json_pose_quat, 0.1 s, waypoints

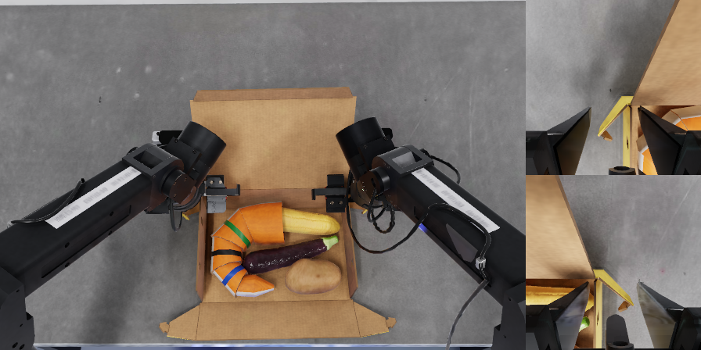R 343 -164 67, 30 1 -95, 4 -100 0, 52. L 334 121 71, 31 1 -95, 3 -100 0, 53. Camera -15 -15 848, 46 2 -89, 2 -100 -1
{"right": {"position": [0.343, -0.164, 0.067], "rotation": [0.001, -0.988, -0.019, -0.154], "gripper": 0.052}, "left": {"position": [0.334, 0.121, 0.071], "rotation": [0.004, -0.988, -0.016, -0.154], "gripper": 0.053}}

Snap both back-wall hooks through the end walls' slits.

{"right": {"position": [0.342, -0.161, 0.065], "rotation": [0.000, -0.989, -0.020, -0.148], "gripper": 0.053}, "left": {"position": [0.334, 0.118, 0.069], "rotation": [0.001, -0.988, -0.015, -0.153]}}
